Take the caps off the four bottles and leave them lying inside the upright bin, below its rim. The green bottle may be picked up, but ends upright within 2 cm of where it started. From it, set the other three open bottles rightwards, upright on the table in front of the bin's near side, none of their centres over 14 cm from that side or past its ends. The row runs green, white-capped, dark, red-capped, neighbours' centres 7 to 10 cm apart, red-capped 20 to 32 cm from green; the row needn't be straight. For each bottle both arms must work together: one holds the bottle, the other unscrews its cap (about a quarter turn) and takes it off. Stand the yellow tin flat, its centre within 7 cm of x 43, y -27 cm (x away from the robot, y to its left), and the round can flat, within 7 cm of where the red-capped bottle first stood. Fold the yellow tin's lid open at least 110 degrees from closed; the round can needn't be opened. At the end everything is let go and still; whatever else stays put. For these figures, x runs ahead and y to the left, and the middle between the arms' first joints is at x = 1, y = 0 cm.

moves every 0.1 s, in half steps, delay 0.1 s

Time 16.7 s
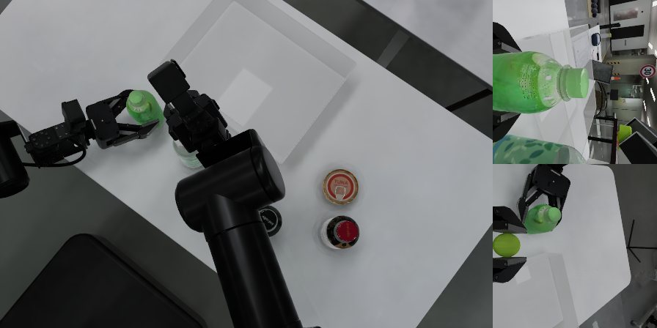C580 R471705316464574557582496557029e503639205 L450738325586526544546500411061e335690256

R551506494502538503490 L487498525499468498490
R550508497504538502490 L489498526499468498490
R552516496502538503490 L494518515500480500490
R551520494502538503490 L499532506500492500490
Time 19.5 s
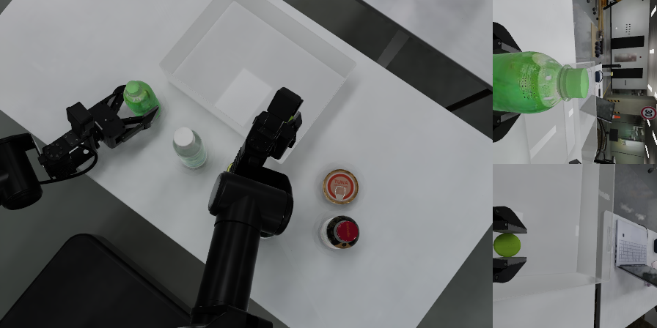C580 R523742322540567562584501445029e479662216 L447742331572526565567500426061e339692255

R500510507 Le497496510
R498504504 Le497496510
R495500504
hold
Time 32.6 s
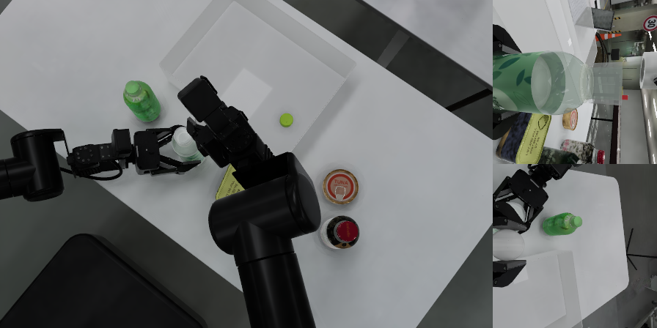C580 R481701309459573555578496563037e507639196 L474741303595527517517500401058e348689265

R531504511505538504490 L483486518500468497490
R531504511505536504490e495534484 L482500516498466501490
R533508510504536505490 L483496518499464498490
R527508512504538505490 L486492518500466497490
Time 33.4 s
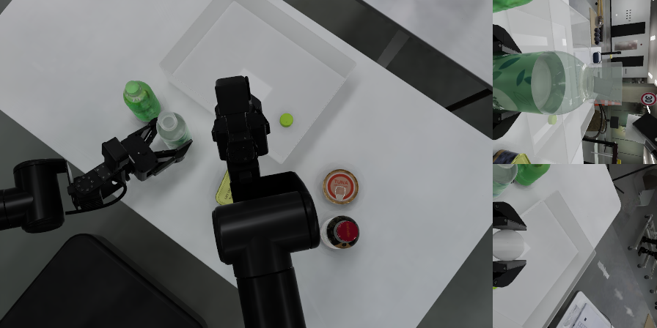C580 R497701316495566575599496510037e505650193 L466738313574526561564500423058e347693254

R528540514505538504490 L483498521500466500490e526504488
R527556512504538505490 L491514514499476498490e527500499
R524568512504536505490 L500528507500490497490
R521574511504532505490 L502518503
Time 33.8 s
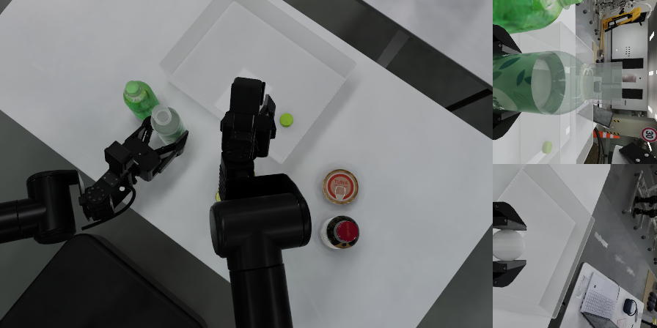C580 R505708319516563576598497481037e500658194 L463741316560526575578499438058e352694251

R518576514501528504490 L504502502
R514566512501524504490
R509562518502514503490e457528530 Le499494521
R510568523501508502490 Le499494526
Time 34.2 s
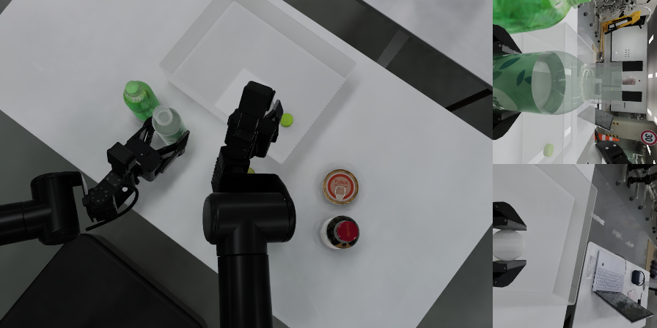C580 R510721322529561573593499463037e492664199 L463742317560526576579499439058e354694251

R505568524498506501490
R500550520
R499536518
R503530518
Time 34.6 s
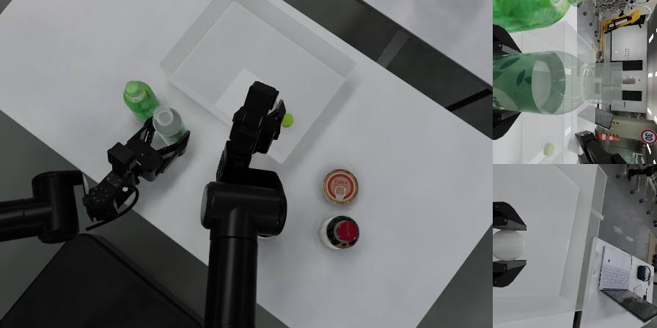C580 R512731325532562572592500460037e485667205 L463742317560526576579499438058e354693253

R503528513 Le500494523
R500522513 Le498494524
R500518510
R500516510
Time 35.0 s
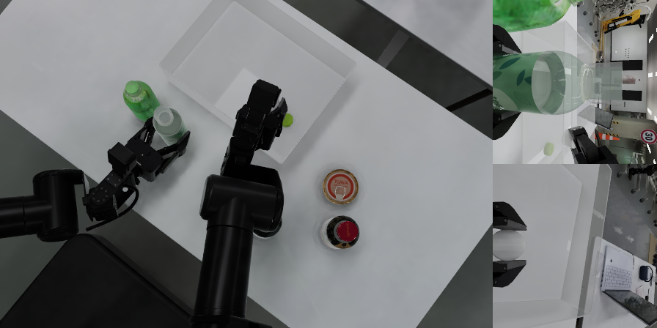C580 R513737328532562572592500460037e480665212 L463742316560526576578499438058e354693256

R500514507
R499514508
R499514508
R498510507 Le501494517
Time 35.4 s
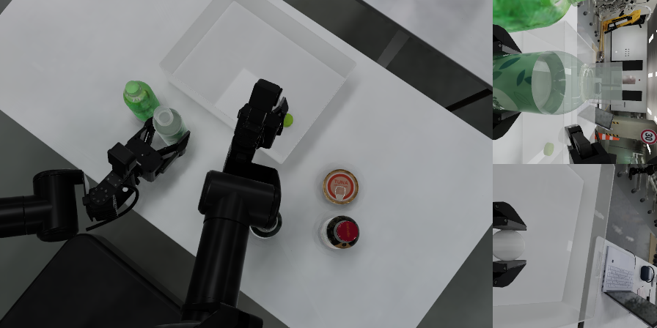C580 R514740330532562572592500460037e476664216 L463742316560526576579499438058e354692257

R496504505 Le501494517
hold
hold
hold
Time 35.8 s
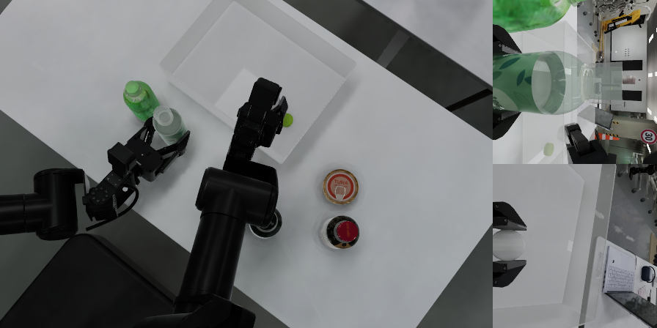C580 R514741330532562572592500460037e473663219 L463742317560526576578499438058e354692258

hold
hold
hold
hold
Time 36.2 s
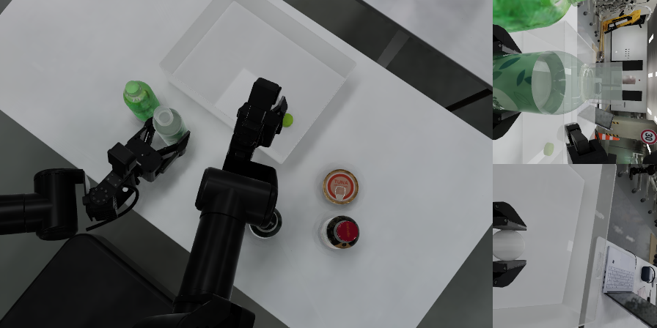C580 R514741330532562572592500460037e473663219 L463742316560526576579499438058e354692258

hold
R500500500501500502530 L500500500500500500527
R500500500501500502530 L500500500500500500527
R502500499500502500526 L500500500501500502523
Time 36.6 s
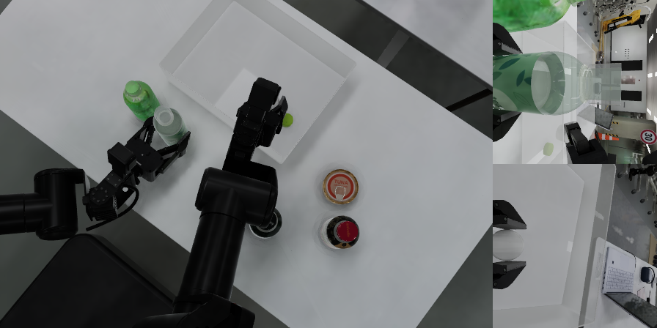C580 R514741331531561572592500460049e473663219 L463742317560525576579499438069e354692259

R502500499500502500509 L499504498500500503507
L499504498
hold
hold
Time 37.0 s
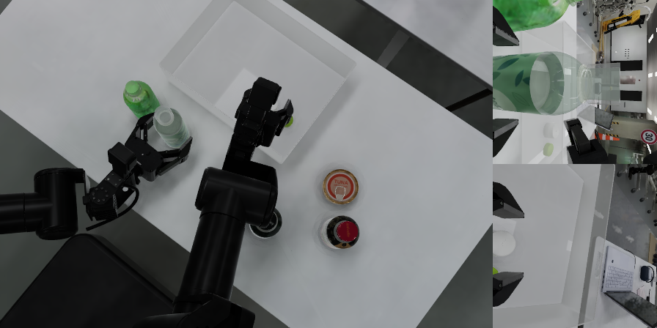C580 R514741331532561572591500460066e474663219 L463742317560526576579500438084e354692259

hold
R493476485 L483494478
R489448473 L468486459
R497446467 L466490453
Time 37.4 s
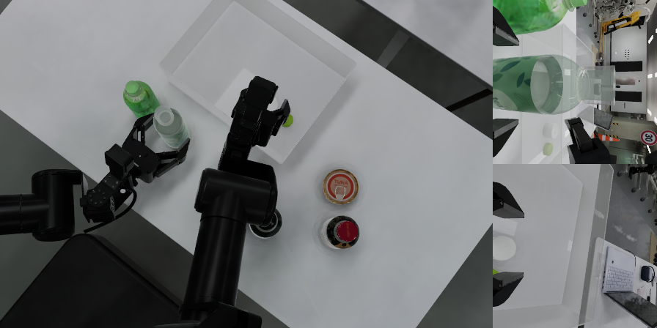C580 R512737330532562572591500459066e477665214 L461741314559526576579500439084e351692259

R498450461 L470488450
R492448456498500501500 L469484446500504500500
R494444452 L469484440500506500500
R499464468 L477492460
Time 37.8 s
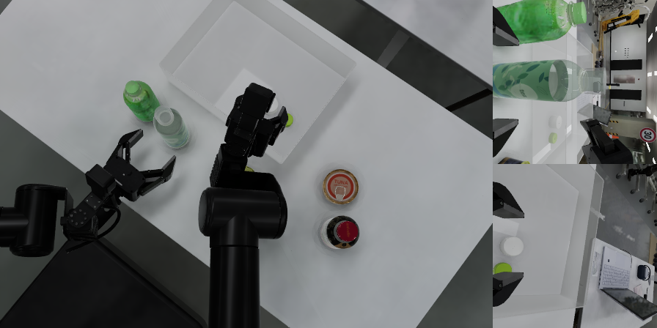C580 R510726322531562572591501459066e488667200 L455737304561526575578500437084e342692257

R500482457497502500500 L500490464500512500500
R495486438494504502500 L518484464500520500500
R500484427494504502500 L522480460500522500500
R502492450 L516484475500514500500
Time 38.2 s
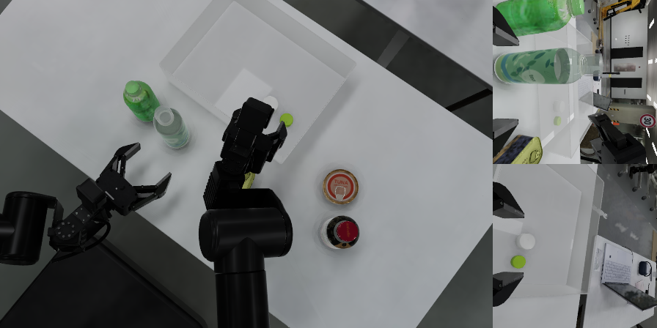C580 R509721312532564570591501458066e493668191 L455735296568526569571500430084e337691258

R501496449496504501500 L520488480500516500500
R497496434495506504500 L529490475500520500500
R501496426492506503500 L531490474502522499500
R504502446494504502500 L521492481502516499500
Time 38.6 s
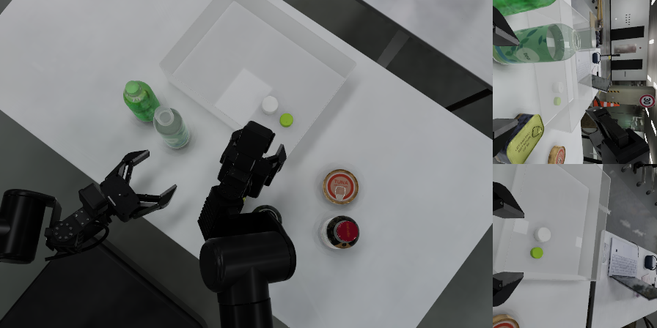C580 R508719300533567566589501455066e496668181 L460732291576526559561500421084e336689260

R501498449496502501500 L521496484500514500500
R497496434494504502500 L529496475500520500500
R501496426494506502500 L532494473500522500500
R503500448496504501500 L521496484500514500500
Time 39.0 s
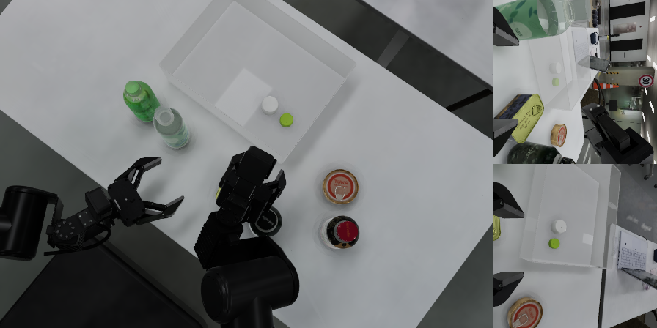C580 R508718288533570563588501452066e499668171 L466732285584526548550499413084e337689263

R502500446494504502500 L523498485502514499500e507502500
R499494436495506504500 L529500475500520500500
R501494426494506502500 L532500476500522500500
R502500446494504502500 L522498486502514499500
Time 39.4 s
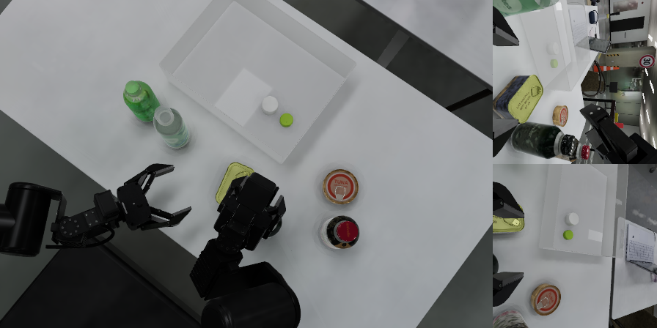C580 R507717276534573559586501449066e500666161 L471732281589526537538499408084e339689264

R502500446496504501500e498492458 L524498482500514500500
R499496436494504502500e498488448 L533498470500522500500
R497500430492504503500 L535496473502524499500
R501500459 L541498468503528500500
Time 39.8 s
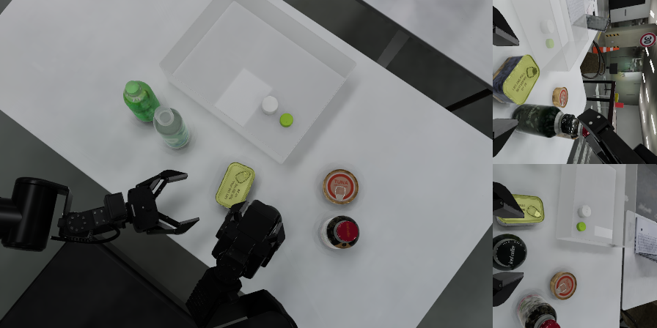C580 R507716264534576555585501447066e501663152 L476732275594526524525499403084e343688266

R502502486 L550498460500532500500
L559500462500530500500
L557504472502524499500
L551504478502520499500
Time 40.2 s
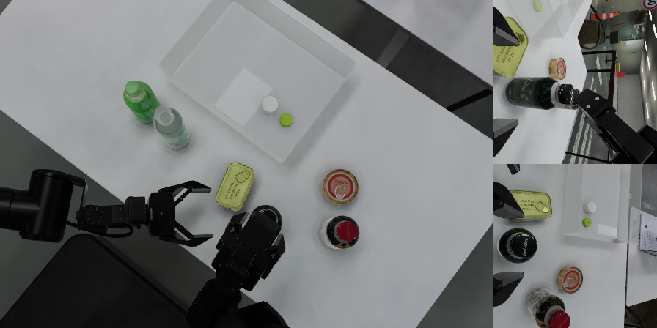C580 R507716260534577554584500446066e501661149 L486732267597526503503499400084e350687269

L530504490502510499500
L525504496
L525510496
L528506494500502500500
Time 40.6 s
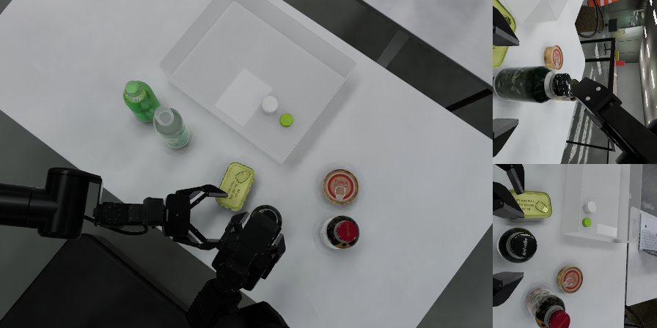C580 R507716260534577554584500446066e501661149 L493734265597526497497500400084e358688268

L523506497
L519504498
L516504498500502500500
L515502496
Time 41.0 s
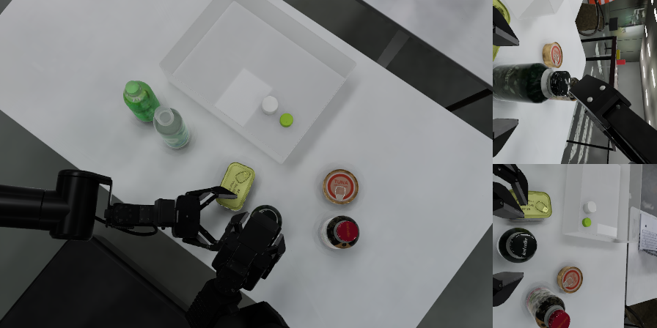C580 R507716260534577554584500446066e501661149 L496735265597526496496499400084e362688267

L516502498
L516504498502502499500
L510502497
L504500499
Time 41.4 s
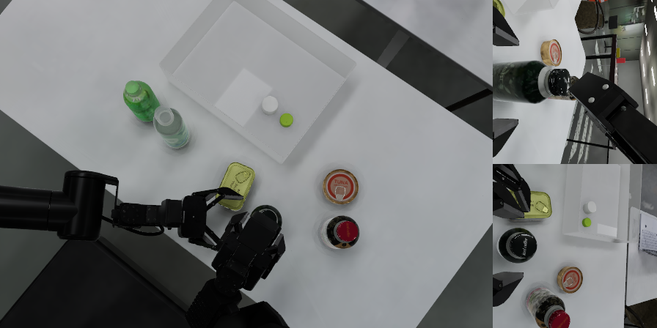C580 R507716260534577554584500446066e501661149 L500737264597526495495500400084e366688266

hold
hold
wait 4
R508516511 L517504499500500500512
R514532522 L534510499500500500512
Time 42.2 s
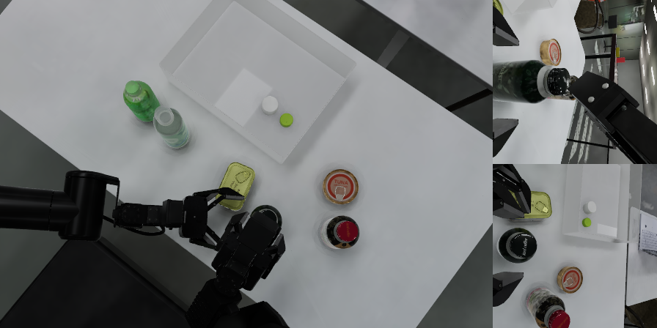C580 R507716261534577554584500446066e501662149 L500737264597526495495500400086e367687265

R509524516 L526504498500500500509
R508520514 L521504501
R513524517 L525508503
R511524517 L528504501
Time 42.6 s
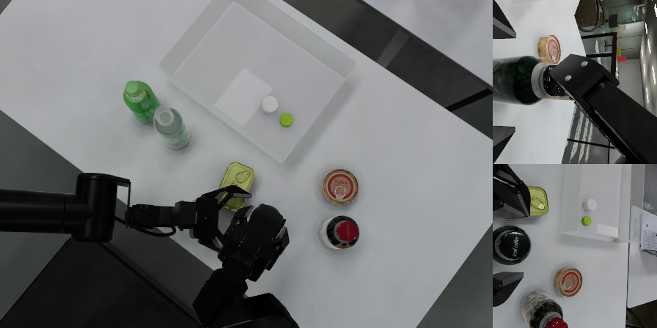C580 R510722264534577554584500446066e500664152 L506739263596526495495500400096e374687263

R507516512 L520502503
R505506506 L515504503e525488503
L515504503e526488505
L516504501
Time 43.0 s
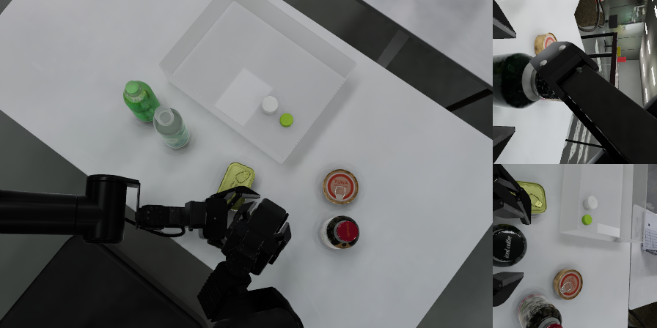C580 R510724266534577554584500446066e499666154 L510739264597526495495500400096e380685261

L514504499
L514504499
L516502501
L510502500
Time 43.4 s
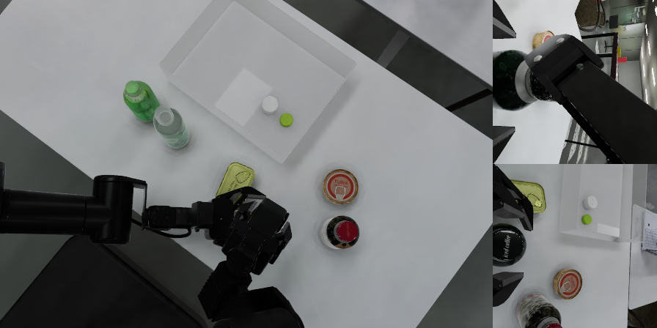C580 R511724266534577554584500446066e499666154 L513740263597526495496498400096e385683261

L504500499
hold
hold
hold
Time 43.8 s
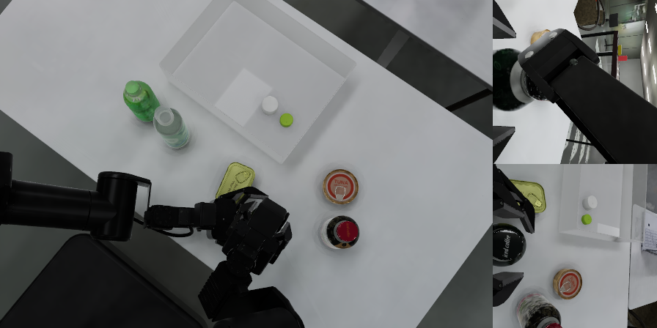C580 R511724266534577554584500446066e499666154 L513740263596526495494500400096e387680264

hold
R500500500500500500460 L500500503500500500460
R500500500500500500460 L500500500500500500460
R500500500500500500460 L500500500500500500460
